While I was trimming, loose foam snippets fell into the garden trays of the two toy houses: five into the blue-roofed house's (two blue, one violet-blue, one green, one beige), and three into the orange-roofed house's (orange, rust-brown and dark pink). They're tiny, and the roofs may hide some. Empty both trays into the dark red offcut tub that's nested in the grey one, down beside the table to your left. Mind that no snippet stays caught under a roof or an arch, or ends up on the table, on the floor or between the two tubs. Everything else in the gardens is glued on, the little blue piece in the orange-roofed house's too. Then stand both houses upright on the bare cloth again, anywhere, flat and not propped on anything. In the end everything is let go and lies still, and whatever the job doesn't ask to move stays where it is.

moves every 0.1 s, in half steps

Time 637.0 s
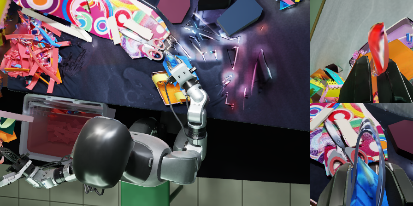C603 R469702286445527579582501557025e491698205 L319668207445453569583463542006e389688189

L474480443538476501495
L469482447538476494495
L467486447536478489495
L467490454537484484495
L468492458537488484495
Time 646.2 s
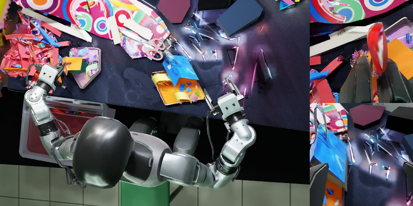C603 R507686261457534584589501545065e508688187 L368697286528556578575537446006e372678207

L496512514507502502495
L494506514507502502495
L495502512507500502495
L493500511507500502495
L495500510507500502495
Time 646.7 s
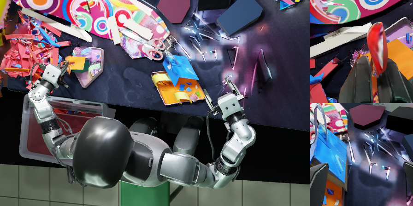C603 R507686261457534584589501545065e508688187 L369700288531555577574538444006e372680209

L493502511507500502495
L494504508
L494504506
Re504494492 L491502505
Re504492492 L490500503
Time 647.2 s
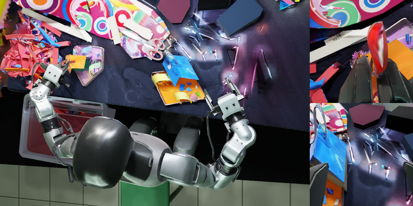C603 R507686261457534584589501545065e509688186 L369701289532554578572540443006e373680209

L490500503
L490500503
L490500503
L490500501
L492500500
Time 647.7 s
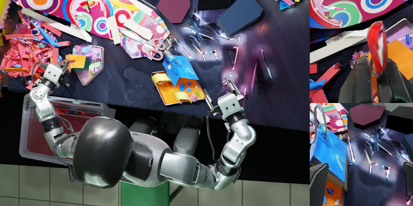C603 R507686261457534584589501545065e509687186 L369701289531553579573540444006e373681210

L494498500
L496498499
hold
hold
hold
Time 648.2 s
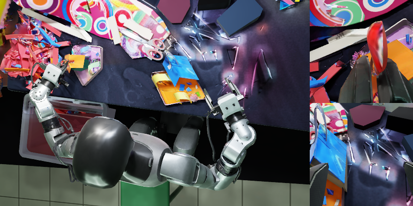C603 R507686261457534584589501545065e509687186 L368701289530553579573540445006e373681209

hold
L500500500500500500540
L500500500500500500540
L503496503503502501540
L506494505503504501540
L506494505503504501534
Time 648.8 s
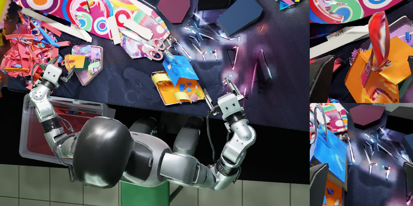C603 R507686261457534584589501545065e509687186 L368702289530554579574539445068e373681209

L503496503500502500520
L501496502500500500506
hold
hold
hold
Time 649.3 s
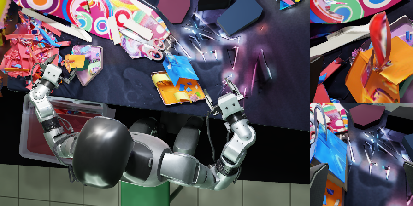C603 R507686261457534584589501545065e509687186 L368702289530554578573539445081e373681209

L494480481
L486464460
L493464437503496497500
L507474427504490492500
L517482421503488491500
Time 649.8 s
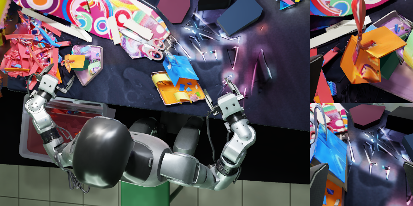C603 R507686261457534584589501545065e509687186 L367698277529554579576537447081e375680200

L514484450505492494500
L535488470505492488500
L559494482502490480500
L567500479500488479500
L574502494498494480500
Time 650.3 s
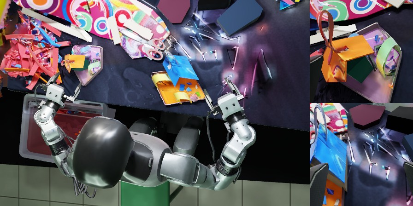C603 R507686261457534584589501545065e509687186 L377695271528548583584530454081e381683192

L580506507495500478500
L587508517495504476500
L562508510495504483500
L560510511493504483500
L567512513492506481500
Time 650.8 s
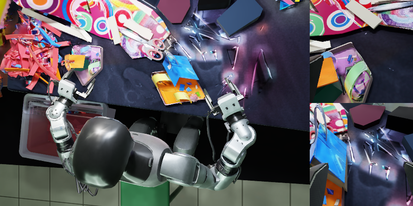C603 R507686261457534584589501545065e509687186 L391695275536545582586518452081e382686194

L584512520493510477500
L560512511493508483500
L562512510491510484500
L569512512491512484500
L585512518490514480500
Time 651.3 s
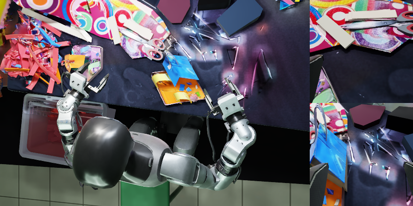C603 R507686261457534584589501545065e509687186 L406696279548542577583506445081e383690202

L561514508490510486500
L565514507488512487500
L572512509487514485500
L588510515486516481500
L563516506487512485500e507508536
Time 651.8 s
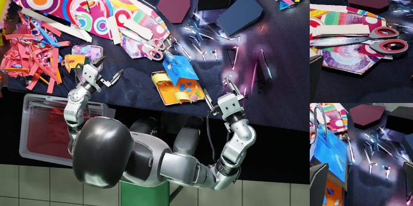C603 R507686261457534584589501545065e509687186 L421696283559540570578494438081e385694214

L564518503483512486500e509506537
L573514505483516486500
L591510509482520483500
L563516501484514488500
L566514496482514489500
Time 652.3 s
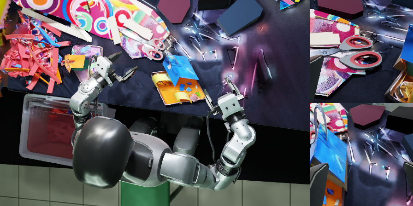C603 R507686261457534584589501545065e509687186 L434697285569540561571482432081e390696224

L574510496479518488500
L591506495478522484500
L587504490472526490500
L582494487469526495500
L564494484473524500500
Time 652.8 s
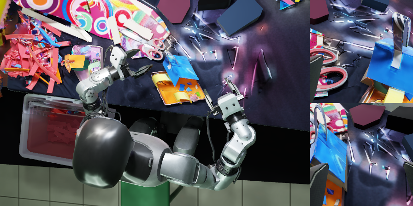C603 R507686261457534584589501545065e509687186 L450695286580542544559466426081e400696236

L553504483478518503500e525484540
L545508488486512502500e510486526
L550500491489512499500
L544496495493510498500
L536498495496508499500
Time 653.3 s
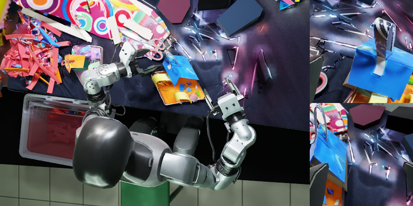C603 R507686261457534584589501545065e509687186 L458695285581546535555460427081e404694243

L529500493496508501500
L527498494496506501500e493490511
L525498494498506501500e485488513
L529496491497508497500
L533492492496508495500
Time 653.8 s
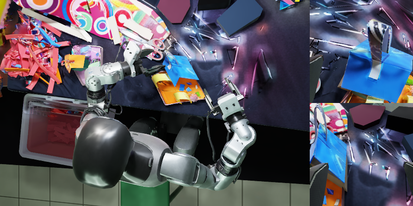C603 R507686261457534584589501545065e509687186 L461696285581548533554459427081e403692244

L524494495497506499500
L519494494e494492508
L513496494e491492505
L513494494
L517492493501504496500
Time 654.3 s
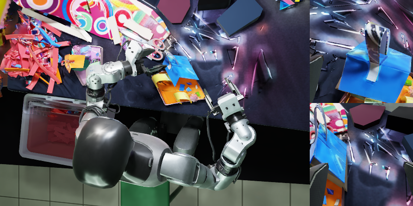C603 R507686261457534584589501545065e509687186 L462696285582549531553458427081e402691245

L513494494
L508496498
L504496499
hold
hold
